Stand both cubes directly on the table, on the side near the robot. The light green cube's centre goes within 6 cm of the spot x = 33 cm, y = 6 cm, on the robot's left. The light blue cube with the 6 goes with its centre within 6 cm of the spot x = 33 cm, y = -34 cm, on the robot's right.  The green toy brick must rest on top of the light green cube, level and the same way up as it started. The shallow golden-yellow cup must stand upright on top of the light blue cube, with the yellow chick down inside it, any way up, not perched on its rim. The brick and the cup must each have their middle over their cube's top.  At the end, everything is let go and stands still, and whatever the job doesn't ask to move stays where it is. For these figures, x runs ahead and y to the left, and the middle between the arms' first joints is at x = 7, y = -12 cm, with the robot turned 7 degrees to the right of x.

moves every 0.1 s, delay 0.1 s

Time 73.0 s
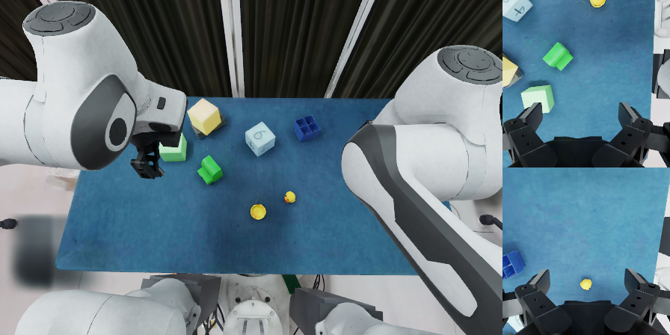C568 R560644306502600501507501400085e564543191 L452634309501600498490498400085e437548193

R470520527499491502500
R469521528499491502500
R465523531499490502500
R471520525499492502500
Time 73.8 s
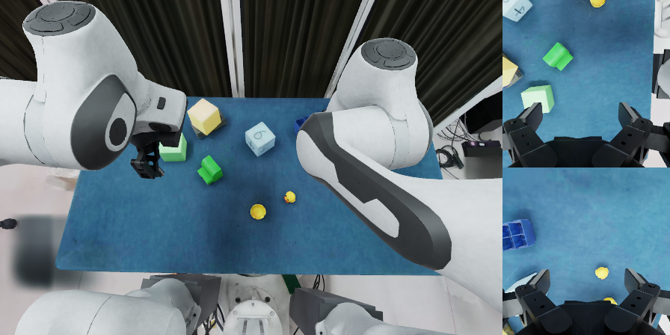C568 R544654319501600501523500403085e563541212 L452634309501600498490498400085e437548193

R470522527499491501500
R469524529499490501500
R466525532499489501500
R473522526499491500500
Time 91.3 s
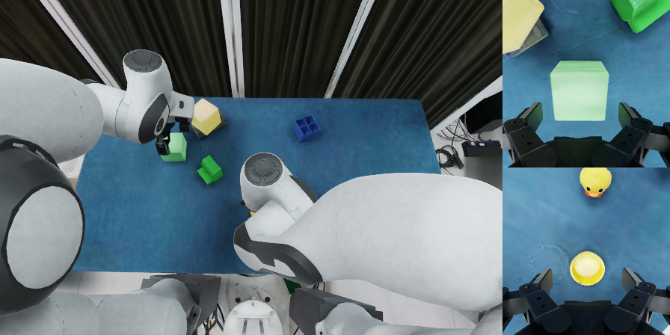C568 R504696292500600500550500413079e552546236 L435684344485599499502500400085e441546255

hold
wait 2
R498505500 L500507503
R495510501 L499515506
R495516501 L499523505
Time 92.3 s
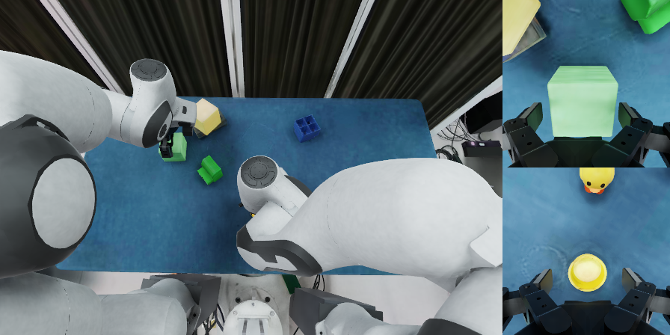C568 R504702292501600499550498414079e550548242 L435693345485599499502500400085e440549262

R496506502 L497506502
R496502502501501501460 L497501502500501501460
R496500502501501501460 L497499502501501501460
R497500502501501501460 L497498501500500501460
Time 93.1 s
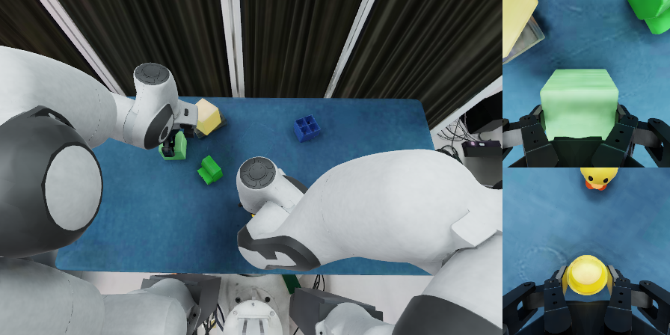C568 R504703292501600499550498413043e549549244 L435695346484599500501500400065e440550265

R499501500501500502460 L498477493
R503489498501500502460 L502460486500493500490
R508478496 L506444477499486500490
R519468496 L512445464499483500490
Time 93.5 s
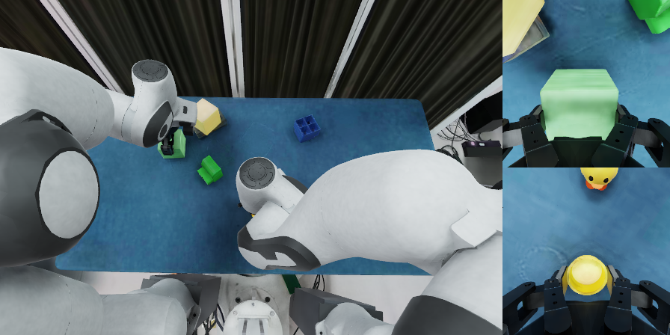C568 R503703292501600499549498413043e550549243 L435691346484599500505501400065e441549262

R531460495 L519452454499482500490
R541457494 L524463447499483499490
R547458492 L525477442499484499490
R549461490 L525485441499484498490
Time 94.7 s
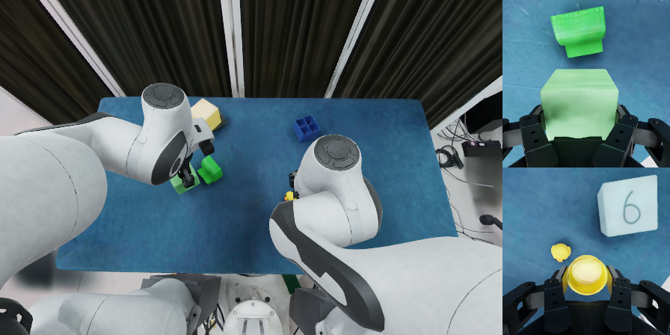C568 R535678292501600499548499413043e560541207 L450680313485599492551500414065e444541231

R552488489 L521513449501484499490
R550493489 L520513453501485499490
R538496489 L515509464501489498490
R529504490 L512510470501491498490
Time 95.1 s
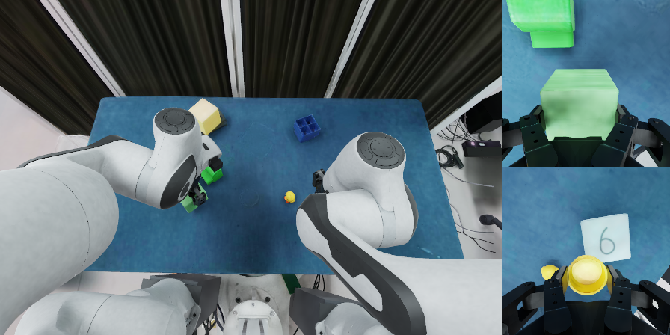C568 R549675292499600499548500412043e563542199 L456684301486598489564500423065e445541226

R522511491 L510510475502492498490
R519515492 L510511477502493499490
R518516495 L510510478501494499490
R515515497 L509509480501496499490
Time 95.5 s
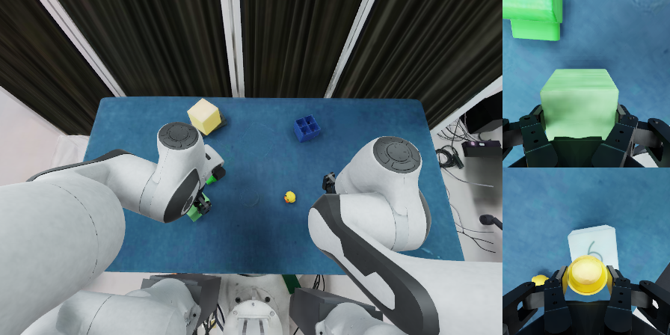C568 R555677290500600499548499412043e563542199 L458688296487599489570501428065e445541225

R512515498 L507508484500497498490
R509514498 L505509487
R507514498 L505510489
R506513498 L505511490
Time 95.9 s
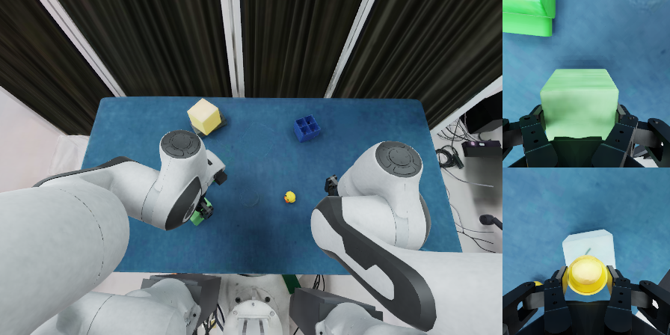C568 R556681289500600498548499412043e563541202 L458690293488599489571501430065e445541225

R506513499 L505512491
R506511499 L504510491
R506508499 L503507491
R506505499 L502505492
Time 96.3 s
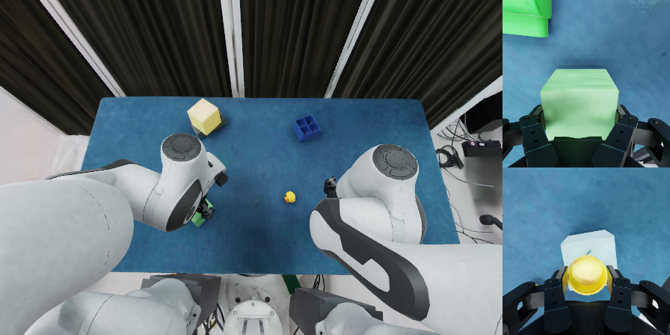C568 R556683289500600498548499412043e563541205 L459692293489599489572500430065e446541228

R506503499 L502503493
R506502499 L502502493
R506502499 L502502493
R506502499 L502502493
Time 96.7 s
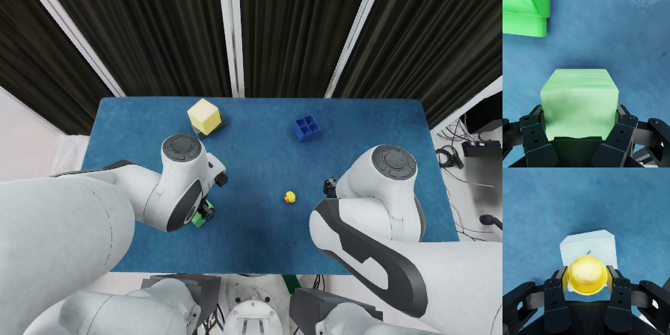C568 R557684289500600498548499412043e563541206 L459692293489599489572500430065e446541229

R506502499 L502502493
R504502498 L502502493
R501501499 L502502494
L502501495
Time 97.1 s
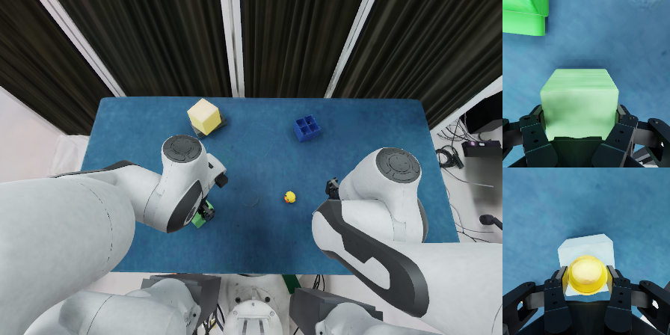C568 R558684289500600499549500413043e563541206 L459693292489599489572500430065e446541229

L502500497
L502500498
L502499498
L502499498
L502499498
L501499498
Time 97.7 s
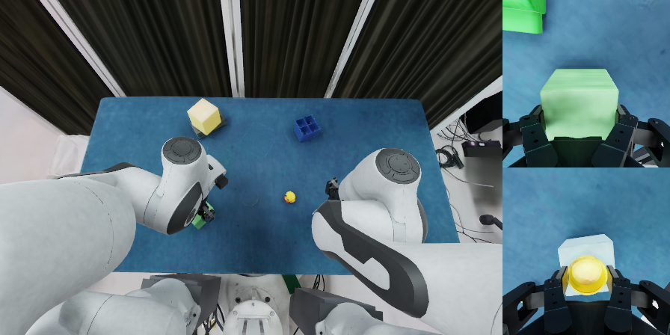C568 R558684289500600500550500413043e563541206 L459693292489599488572500430065e446541229

L501499498
hold
hold
hold
R500502499 L501502499
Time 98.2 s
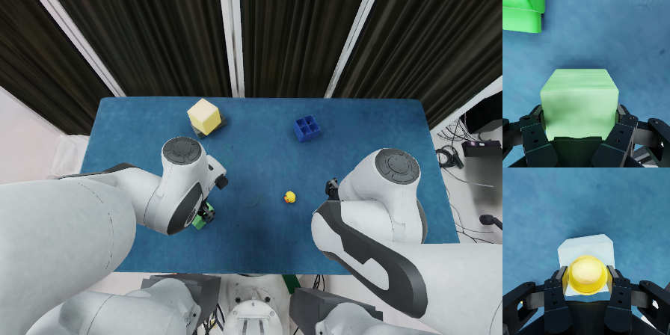C568 R558684289500600500550500413043e563541206 L459693291489599488572500431065e446541229

R500504499 L500505500
R500504499 L500506500
R499505500 L500507500
R499504501499500500519 L500507500500500501520
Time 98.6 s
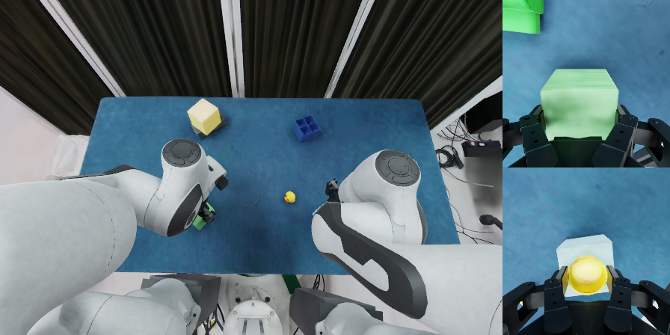C568 R558685289500600500550500413043e563541206 L460694291490599489572500430065e446541229

R499504501499500500519 L500506501500500501520
R499502501499501500519 L499504501499500501520
R499500501499501500513 L498502501499500501513
R499487502500501500505 L498488502499500501505
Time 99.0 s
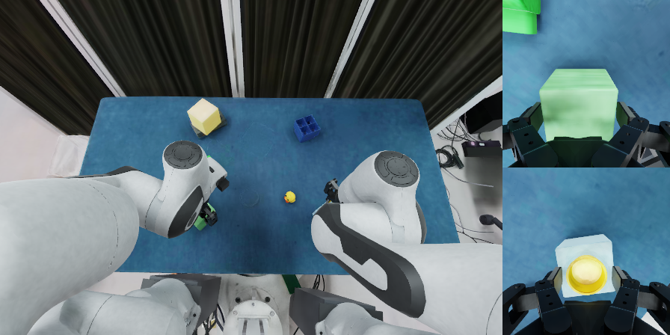C568 R558685289500600500550500413060e562541206 L460695291490599489572500431083e446541229

R499474502 L498475502
R486460508499502500500 L499456508499501501500
R472450513499504500500 L501440515
R460462518499506500500 L503446528500504500500
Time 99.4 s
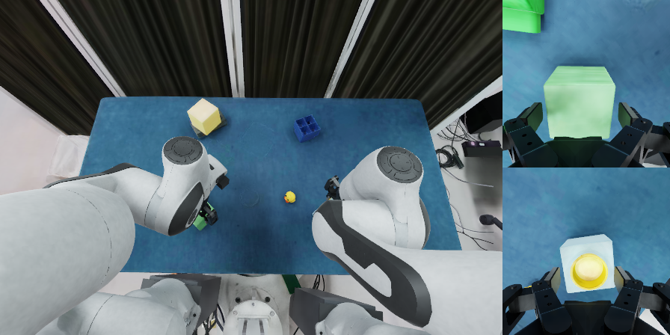C568 R558680290500600500550500413062e562541203 L460690291489599488573500432085e446541224

R452478519499507501500 L505458537500505499500
R449495517498507501500 L505474542499506499500
R451511516496507501500 L505490544497506500500
R453521517495508501500 L504502547495506501500
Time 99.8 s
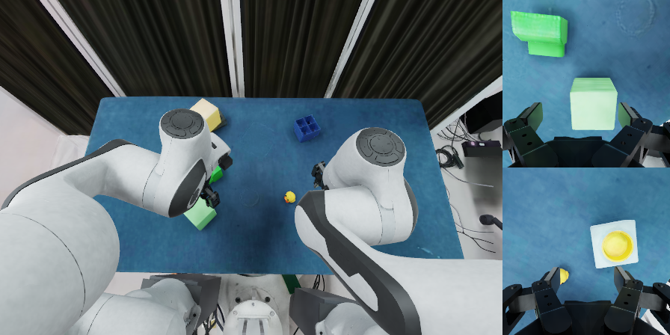C568 R545673296501600503546502411062e560542202 L464676303490599494570503429085e445541218

R455527520496508502500 L501509548494506501500
R465523517497506502500 L498511539494505501500
R472525515497505501500 L496515536495504501500
R478525512498505501500 L495516534496504502500
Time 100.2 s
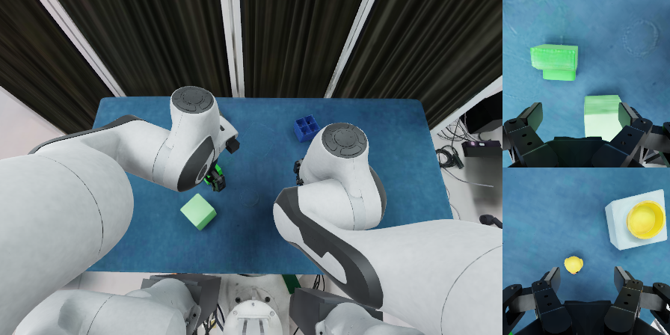C568 R535679300500600501541501409062e559541213 L467678313490599492568501427085e446541230

R482525511498505500500 L495515533497504502500
R485523510498504500500 L495514531498504501500
R487519509499503499500 L494512527498503501500
R490517509 L493512523498502501500
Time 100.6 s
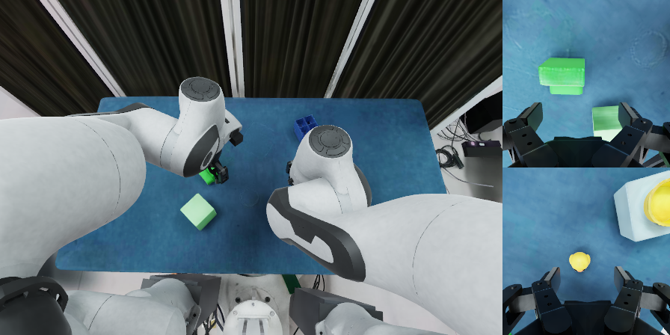C568 R531686301499600500539500408062e558542222 L469681319489599491566500425085e447542239

R493514508 L491511520
R495513506 L491511518
R497512506 L490511517
R497512506 L490511516
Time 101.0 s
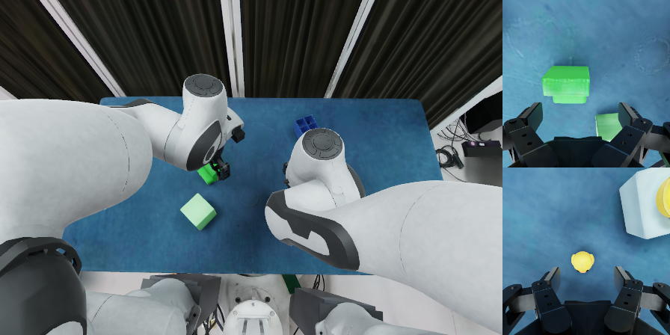C568 R530689302500600500539500408062e558543227 L470683321489599490565499424085e447543244

R498512506 L490510516500502502500
R498509506 L490508514
R498507506 L490506513
R498504506 L489504511
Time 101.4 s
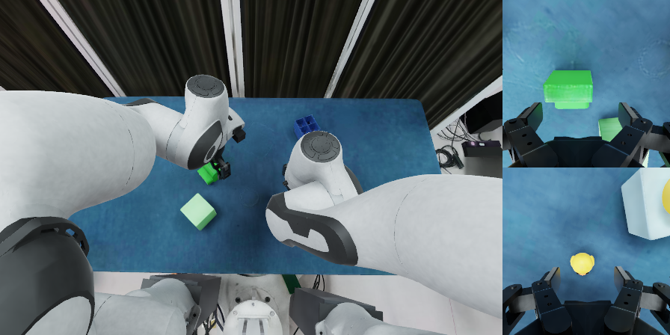C568 R530692302500600500538500408062e558543230 L470685322489599490564499423085e448543246

R498503506 L489503511
R498502506 L489502511
R498502506 L489502511
R499502505 L489502510
R499502505 L489503510
R499502505 L489503510
R499502505 L489503510
R499502505 L489503510
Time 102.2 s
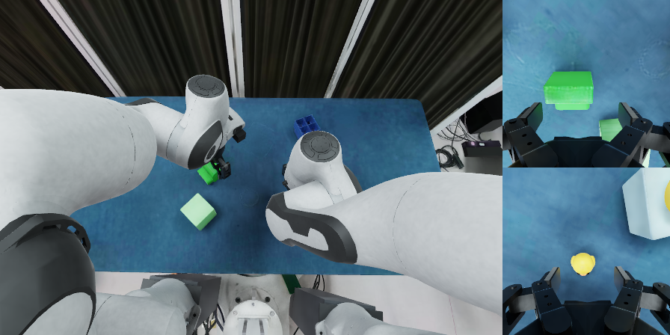C568 R530692302500600500538500408062e558544231 L470685323489599490564500423085e448544247

R499502505 L489503510
R499502503 L490503509
R500502502 L494502506
L497501503
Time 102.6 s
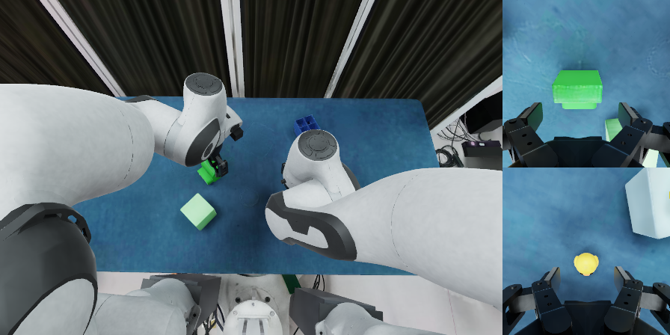C568 R529692303500600500537500407062e558544232 L467686325488599491564500423085e447544248

hold
hold
hold
hold
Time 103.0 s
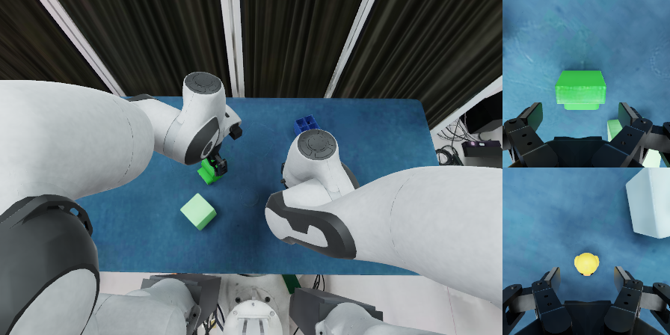C568 R529692303500600500537500407062e558544233 L467686325488599490564500423085e447544249

hold
hold
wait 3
R499507501 L500507500
R499514504499499500500 L500514502
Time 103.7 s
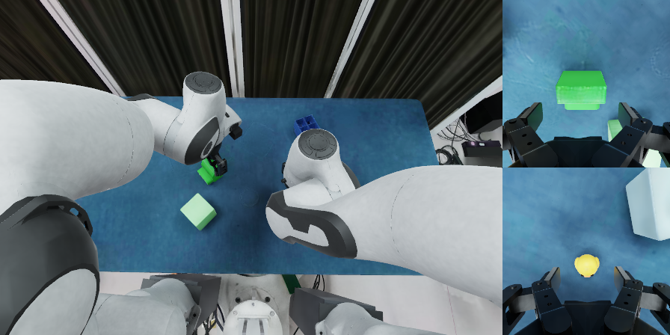C568 R530693303501600500537500407062e558544234 L467686325488599491564501423085e447544250

R499524504 L500523502
R498531504 L501530503
R497531503 L502529503
R496527502 L502526503
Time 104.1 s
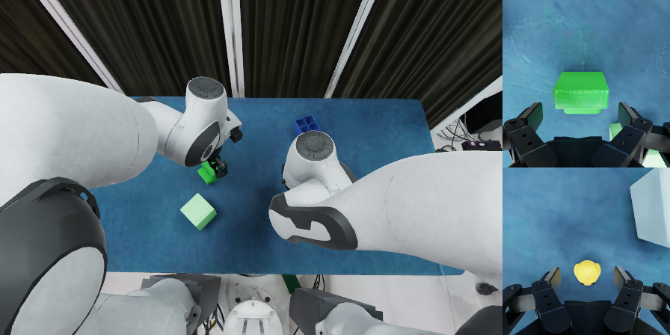C568 R531699304502600499538499407062e558546240 L467692325487599490564501423085e448546254

R495517502 L502517504
R495508503 L502510505
R495502503502500501460 L502505505501499499460
R496499503502500501460 L502502504501499499460
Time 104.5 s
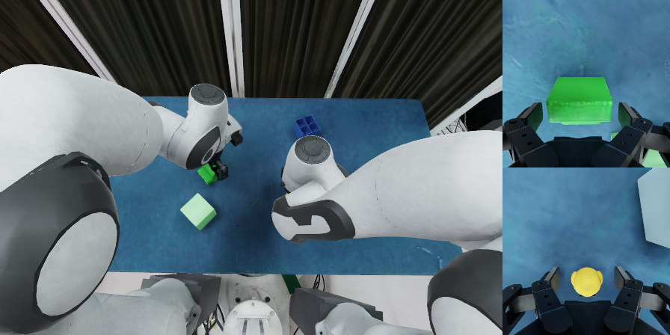C568 R530704304501600498538498407059e558549246 L467696325487598489564500423082e448547258

R496499502502500501460 L502502503501500499460
R497499501502500501460 L501502502501500499460
R497499501501500501460 L501502502501500499460
R497499501501500501466 L501501501501500499460
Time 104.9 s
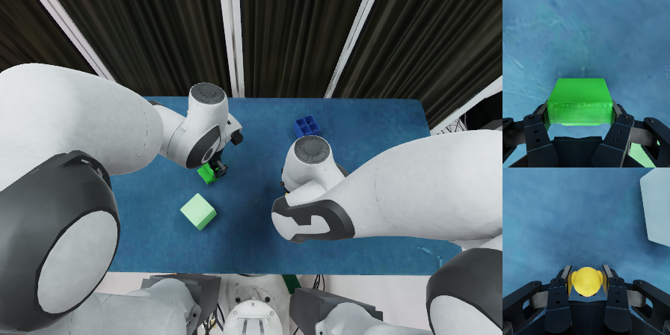C568 R530703304501600498538498407033e558549246 L467696325487599489564500423060e448547258

R497500500501500501467 L501488499501500499460
R497500500501500501467 L500475496501500499460
R499485498 L500453494
R500471495 L500434492500499499490
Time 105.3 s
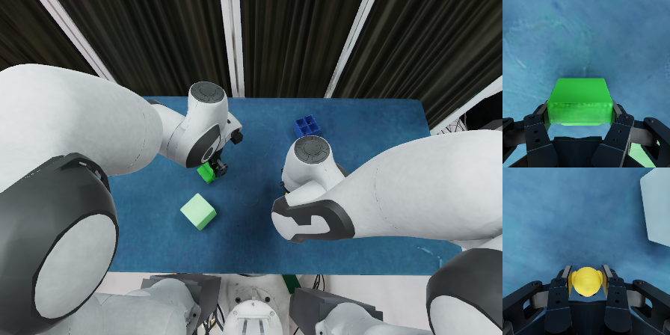C568 R530703304501600498538498407033e558548245 L467694326487599489565501424060e448547256

R506448492 L499424481500498499490
R514428488 L499421471501498498490
R524426484 L497438459501499498490
R530432479502498499490 L496457450501499498490
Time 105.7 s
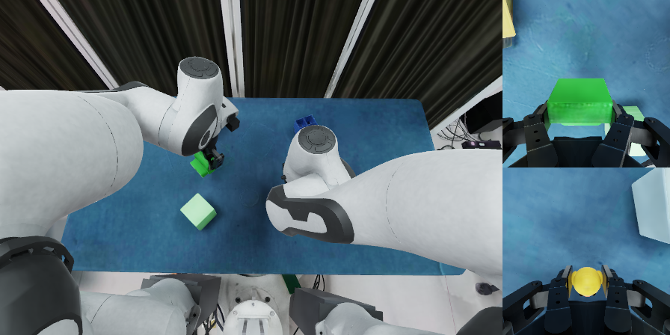C568 R531690305500600498536498407033e558544232 L465672324486598489569501427060e446542238

R534443474 L495474443
R528461475 L496487451500500497490
R531470474 L496497451500500497490
R535476472 L496503451500500497490
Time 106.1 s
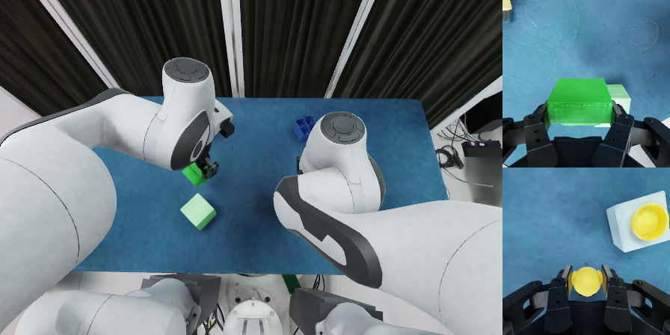C568 R538677302502600499537499407033e559541213 L463666313486598489571502429060e445541222

R539477471 L495507448500500497490
R533481474 L497506455
R530488475501499503490 L498509461500500497490
R526494476501498503490 L499511467
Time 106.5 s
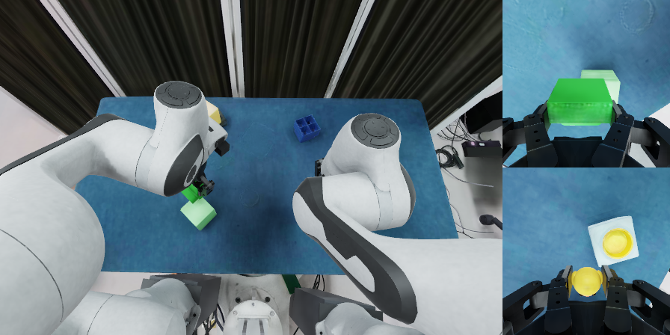C568 R550671296502600499536498407033e560542201 L461668301487598488572501431060e443542212

R524499477501498503490 L500514471501500497490
R521501479 L501514475
R517501482 L502513480502500497490
R511499486 L504509485502500497490
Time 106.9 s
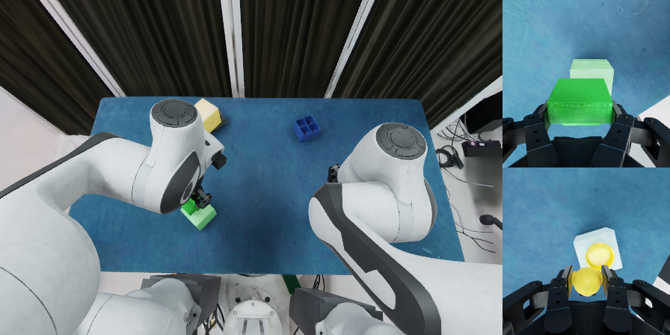C568 R556671292501600499536498407033e561543195 L459672295487598486573500431060e443543208

R507502489 L505509490503500497490
R504504491 L506509493503501498490
R503507492 L506510494503501498490
R503509493 L506511493502501498490
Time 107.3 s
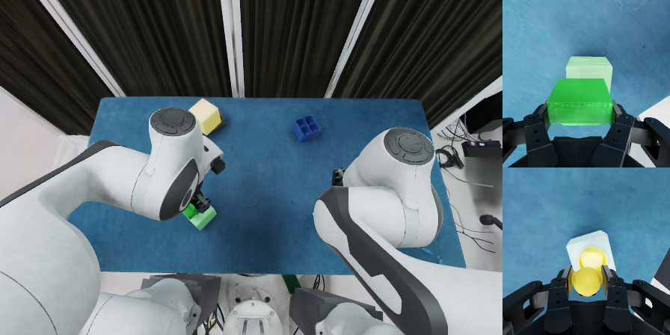C568 R558672291501600498536498407033e561543194 L459673294487598487573501431060e442543207

R503511495 L505512494
R503511496 L505513494
R502509497 L506511495
R502507498 L506509495
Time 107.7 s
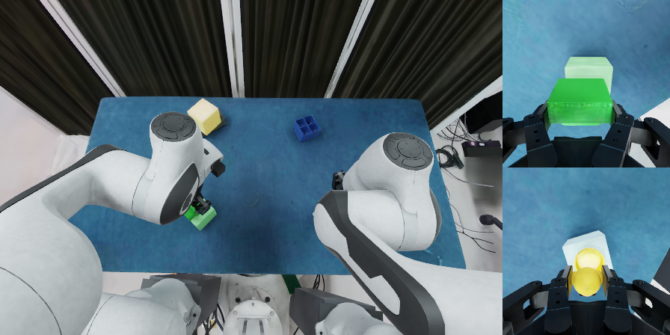C568 R558674290501600498536498407033e561543195 L459675293487598488572501431060e443543207

R502504498 L506507496
R502503498 L506506496
R501503498 L506506496
R501503498 L506506496
R501503498 L506506496
R501503498 L506506496
R501503498 L506506496
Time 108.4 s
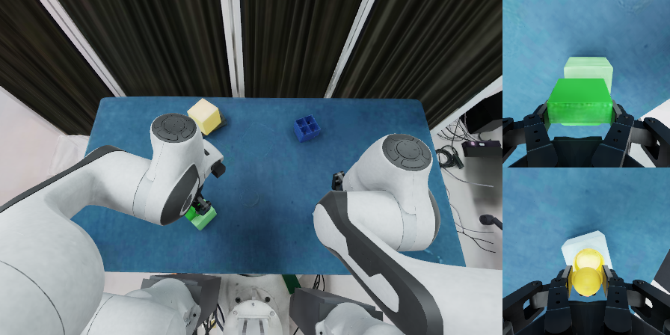C568 R558675290501600498537498407033e561543195 L459676293487598488572501431060e443543208

R501502498 L505505496
R500501498 L503503497
L502501498
hold
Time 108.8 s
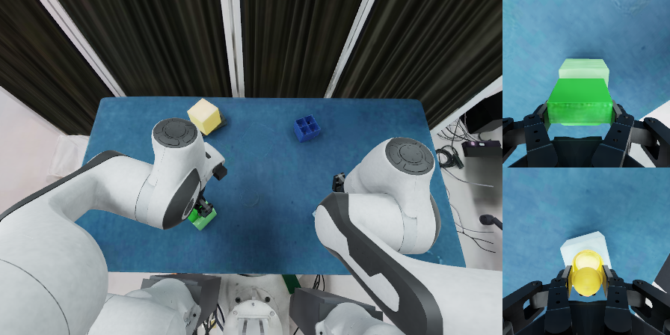C568 R559676289500600499538499407033e561543195 L460677292489599488573500431060e443543208

hold
hold
hold
hold
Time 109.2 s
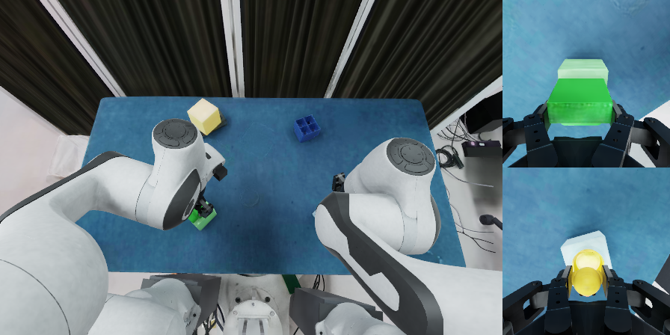C568 R558675289499600499538500407033e561543195 L460677292489599488573500431060e443543208

hold
hold
hold
hold
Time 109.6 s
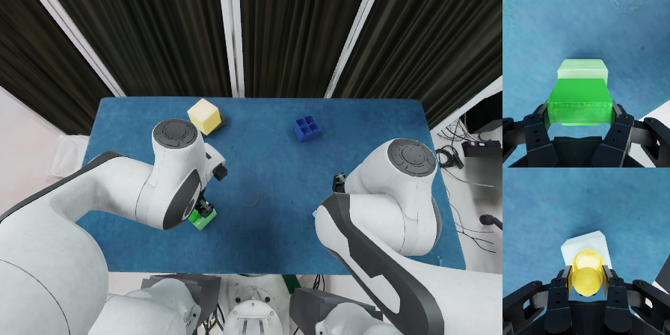C568 R558675289499600500538500407033e561543195 L460677292489599488573500431060e443543208

hold
hold
hold
hold
hold
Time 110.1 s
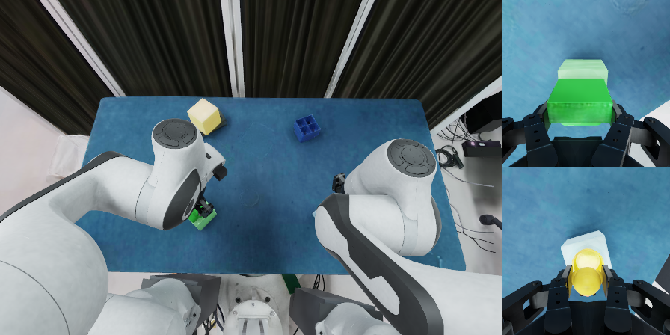C568 R558675289500600500538500408033e561543194 L460677292489599489572500431060e443543208

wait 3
R503506502 L499502499
R506512503 L499504499
R506516503 L499504499500500500524
R504518503 L499504500500500500524
R502517503 L500503501500500500524
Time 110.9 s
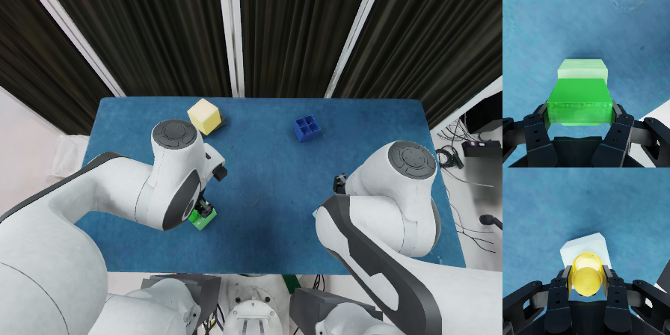C568 R560677289500600500537501407033e561542197 L460677292489599489572500431066e443543207

R501514503 L500501501500500500518
R501511503 L500496501500500500509
R501508503 L500490501
R501505503500499499517 L500481501
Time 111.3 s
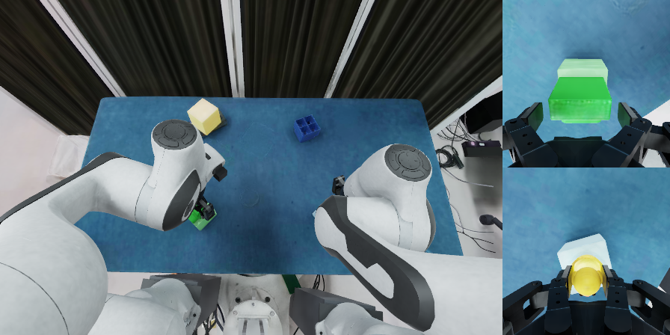C568 R560680289499600500537500407033e561542200 L460677292489599489572500431084e443544206

R501504503500499499517 L500474501
R501502503500499499517 L501467504
R501501502500499499511 L502463507
R502491502 L503465510
